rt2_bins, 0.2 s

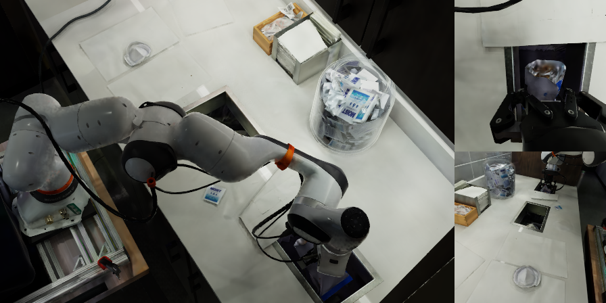R 523 -524 -11, -4 15 -99, 100 5 -3, 75. Camera 68 -825 1484, 24 41 -88, 86 -50 0

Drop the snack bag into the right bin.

0 128 127 123 127 128 128 151
